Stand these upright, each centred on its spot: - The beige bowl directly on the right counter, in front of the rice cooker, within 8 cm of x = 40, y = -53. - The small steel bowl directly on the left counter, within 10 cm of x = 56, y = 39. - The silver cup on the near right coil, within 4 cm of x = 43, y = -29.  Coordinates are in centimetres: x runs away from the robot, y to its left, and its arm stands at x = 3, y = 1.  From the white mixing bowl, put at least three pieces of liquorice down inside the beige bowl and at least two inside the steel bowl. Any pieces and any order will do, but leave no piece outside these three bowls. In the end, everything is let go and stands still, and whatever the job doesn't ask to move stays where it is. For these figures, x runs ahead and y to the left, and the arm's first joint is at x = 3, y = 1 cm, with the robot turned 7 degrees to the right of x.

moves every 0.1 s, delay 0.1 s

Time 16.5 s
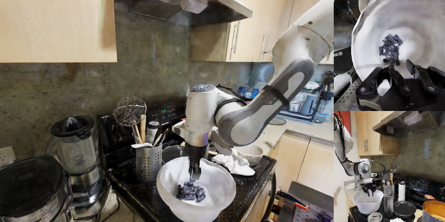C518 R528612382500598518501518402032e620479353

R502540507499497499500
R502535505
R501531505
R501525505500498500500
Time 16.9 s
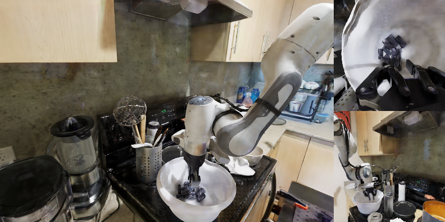C518 R529623383501599517504517402032e615482356

R500521505
R499515504
R499513503
R499511502
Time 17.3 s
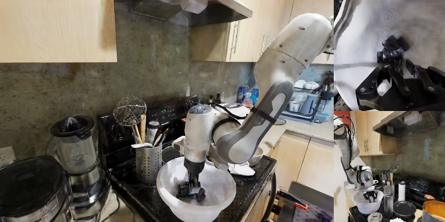C518 R529628385501599517505517402032e612484358

R499510502
R499509502
R499509502
R499509502
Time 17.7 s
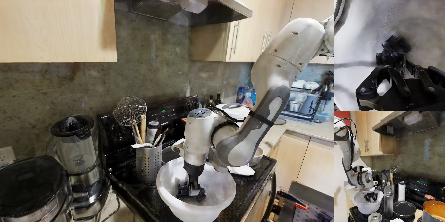C518 R529631385501599517505517402032e610485360

R499507501
R499506501
R499503500
hold
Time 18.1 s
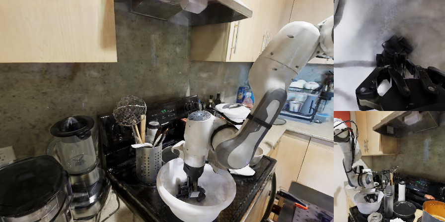C518 R529633385501599517505517402032e609486360

hold
hold
hold
R499499500500500500468
R500499500500500500468
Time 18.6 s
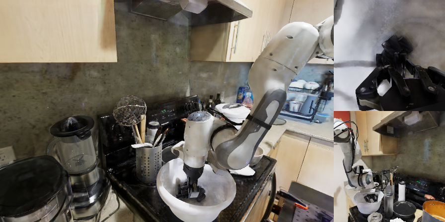C518 R529633385501599517505517402029e608486360

R500499500500500500471
R500500500500500500480
R501500500500500500486
R501500500500500500486
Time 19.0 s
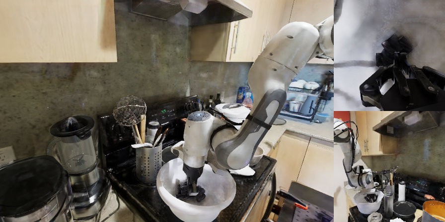C518 R528633385500598517505517402014e608486360

R501500500500500500486
hold
hold
hold
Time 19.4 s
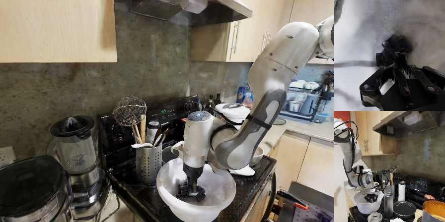C518 R528633386500598517505517402014e609486360

hold
R503492498
R504485497
R507470495
R511457493
R516448490
R520443488
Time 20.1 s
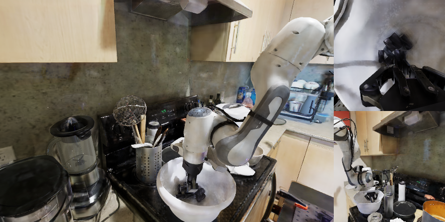C518 R527624385499598519504519402014e614482357

R522448488
R522454489498499498490
R520469492498499498490
R517482493498499498490
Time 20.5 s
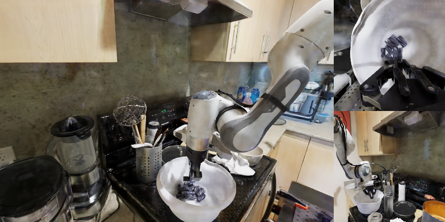C518 R529613384499598520504520402014e621478353

R514491494497499498490
R512496495497499498490
R511497495497499498490
R510496495497499498490
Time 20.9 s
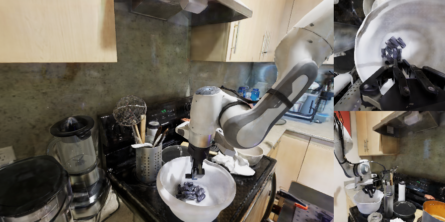C518 R531611383499598520504520402014e624477351

R509496495497499498490
R509495495497499498490
R509495495497500498490
R509495495497500498490
R509495495497499498490
R509495495497499498490
R508495495497499498490
R508495495497500498490
R508495495497500498490
R514489500497499499490
R520483505497498499490
R530473513496497500490
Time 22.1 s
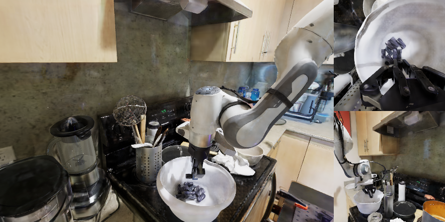C518 R532611384499598519504519402014e626476351

R539466518496496500490
R549460524495495502490
R555458527494493503490
R557465526494493503490
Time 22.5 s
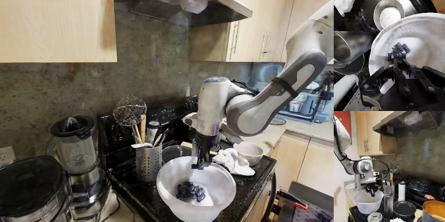C518 R540602393497599516508516402014e634474348

R555473524494492504490
R549481518495493503490
R546492516494493504490
R545500515494493504490
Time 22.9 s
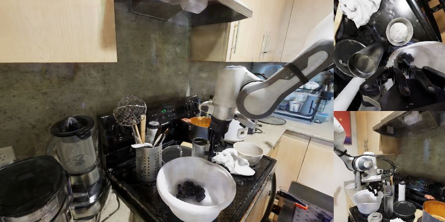C518 R555596403492599512513513402014e646472344

R540504514494493504490
R538512514495493505490
R535518513495493506490
R526517508496494505490
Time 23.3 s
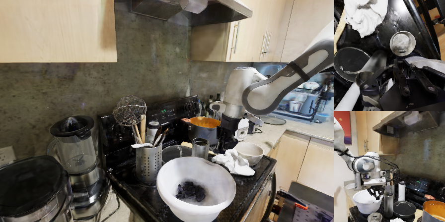C518 R566600409489599507519509402014e650472345

R521524504496494505490
R516532502496494505490
R510528500496495504490
R505535496496495504490
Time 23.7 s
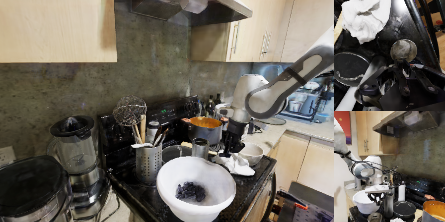C518 R571607410486599504522507403014e648472347

R499539493496495504490
R497540491497495504490
R496544490497495504490
R495544490497495503490
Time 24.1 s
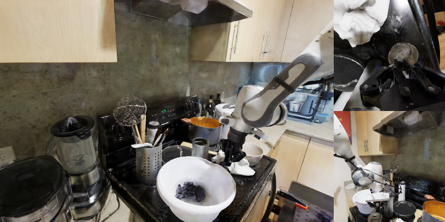C518 R571619408482598499526504404014e640473352

R495537493498496502490
R495533495499496502490
R493528497499497502490
R492524497499498502490
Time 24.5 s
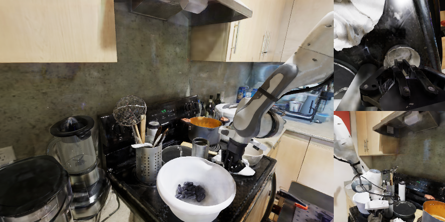C518 R571628405481598497529503404014e631476356

R493518498
R494515499
R495513500
R496512500
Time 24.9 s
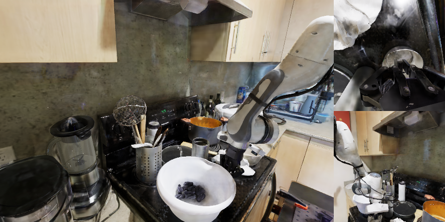C518 R570633405481598497529503404014e625478358

R496512501
R497512501
R497512502
R497509502
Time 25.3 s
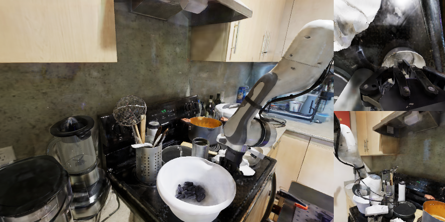C518 R570636404481598497530503405014e622479360

R497507502
R497505502500499502517
R498503501500499502517
R498501501500499502516
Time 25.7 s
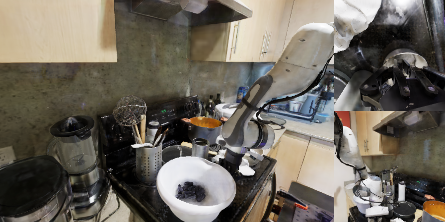C518 R570638405481598497530503405021e621480361

R498501501500500502508
R498500501
R498500500
hold
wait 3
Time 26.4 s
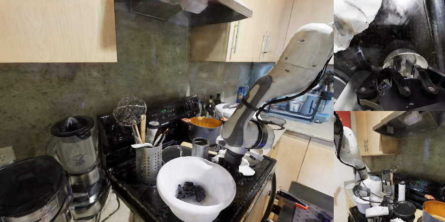C518 R569638405481598497530503405030e620480361

hold
hold
hold
hold
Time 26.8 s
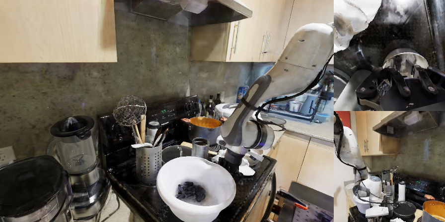C518 R569638405480598497530503405030e621480361

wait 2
R502490501
R504479502
R504462504
R505446503
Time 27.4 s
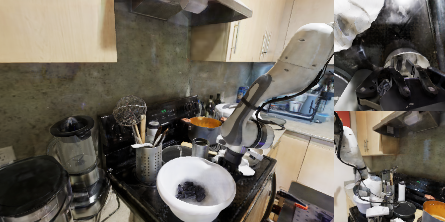C518 R569634408480598498531505405030e626478359

R504430499499501501500
R504420495499502502500
R501419488500502502500
R498423483
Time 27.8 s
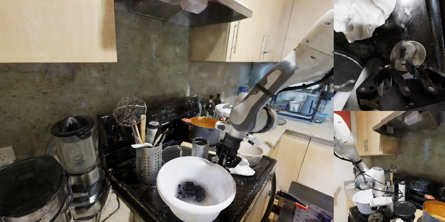C518 R565614411478598499531506405030e639474352

R492437476501502501500
R486449471
R479466468
R474479467501502498500
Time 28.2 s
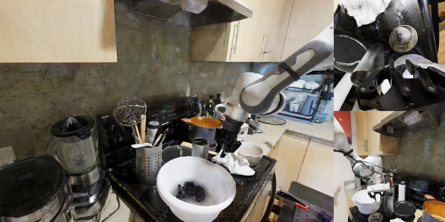C518 R559599405475597501530508405030e649472345

R472487470501502498500
R469494471501502497500
R467498472502502498500
R464502474502502498500
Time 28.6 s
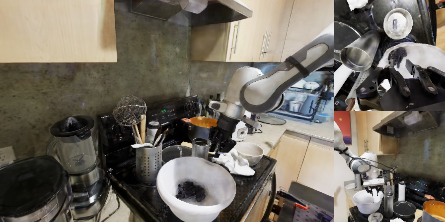C518 R549595396474597502529509405030e649472343

R473504482502502498500
R472508483502502498500
R470511483502502498500
R465513480502502498500
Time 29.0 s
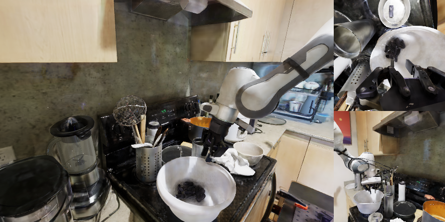C518 R540596390474596503528510405030e644472344

R473511485502502498500
R471515485502502498500
R471518486502502498500
R471519486502502499500
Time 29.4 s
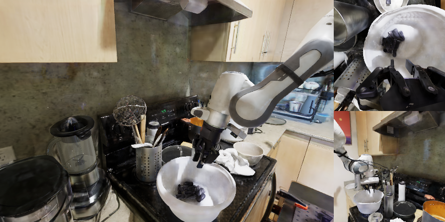C518 R531600384474596504527511404030e636473346

R473521487
R477520490
R481518493
R485515495
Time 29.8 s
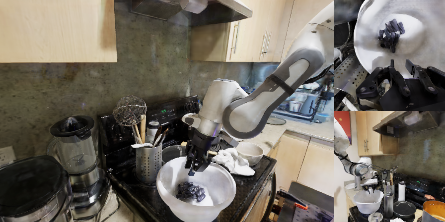C518 R523605381474596504527511404030e629475349

R490511497
R493510498
R495509499
R496509499
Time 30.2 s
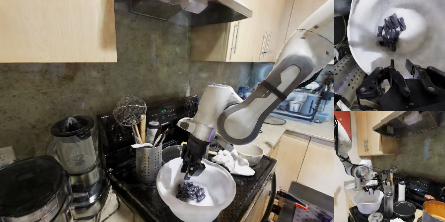C518 R521608380474596504527511404030e625477350

R497510499
R497510499
R497509499
R498506499
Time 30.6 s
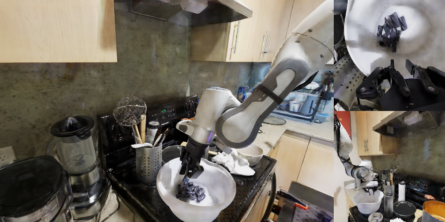C518 R520611380474596504527511404030e622477351

R499504498
R499502498
R500501498
hold
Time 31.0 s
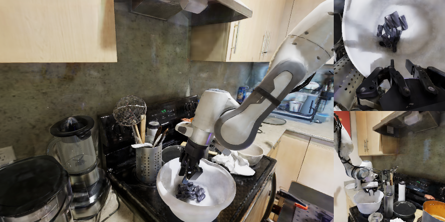C518 R519612380474596504527511404030e621478352

hold
hold
hold
hold
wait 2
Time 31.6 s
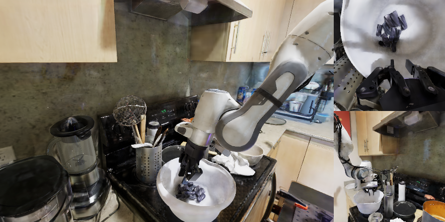C518 R519612379474597505526512404030e621478352

R501500502
R501500502
hold
hold
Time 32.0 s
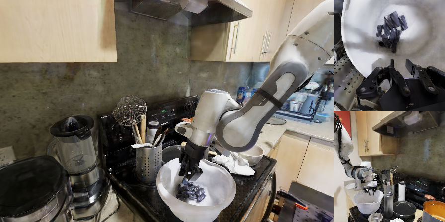C518 R519612380475597506526512404030e620478352

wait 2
R498509500
R496519501
R492532502
R488540503
R488535503
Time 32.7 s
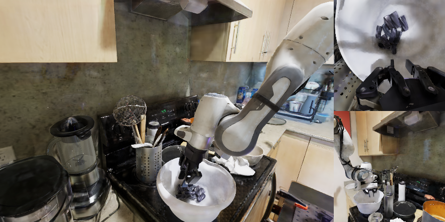C518 R519618380475597505526512404030e617480353

R488532503
R488527503
R489523503
R491516502
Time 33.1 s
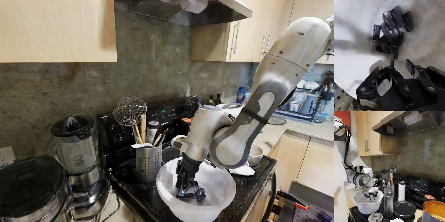C518 R516628380475597505526512404030e609485356

R492514502
R493511502
R494510502
R495509502
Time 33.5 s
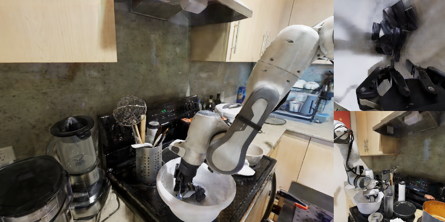C518 R515632381475597505526512404030e605488358

R495509501
R495509501
R496507501
R496506501
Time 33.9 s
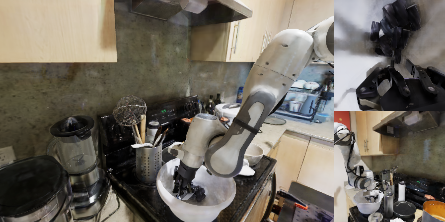C518 R514634381475597505526512404030e604489359

R497503502
R497501502
R498500501
R498500501
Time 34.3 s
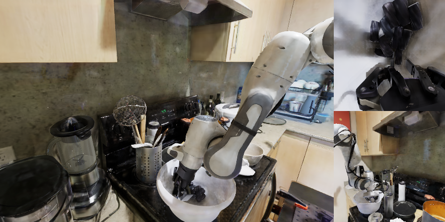C518 R514635381475597505526512404030e603490359

hold
hold
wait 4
R500500500500500500470
R500500500500500500470
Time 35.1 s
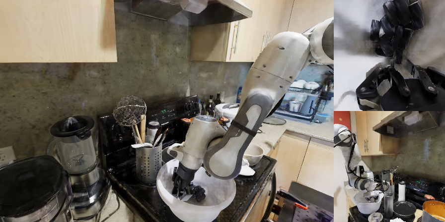C518 R514635381475597505526512404027e603490359

R500499500500500500473
R500499500500500500482
R500500500500500500487
R500500500500499500487
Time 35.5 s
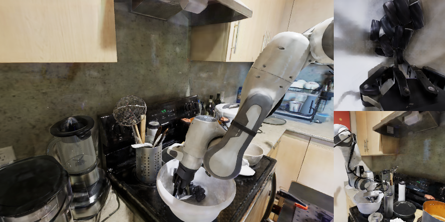C518 R513635381475597506526512404014e603490359

R500500500500499500487
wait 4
R500492498
R500484496
R500470493
R501458489
R504448485
R506443483
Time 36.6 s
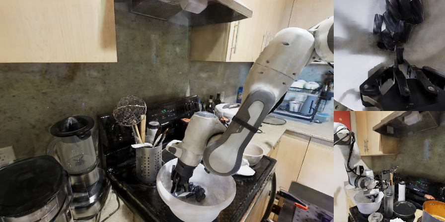C518 R511628380473596506527513405014e606487357

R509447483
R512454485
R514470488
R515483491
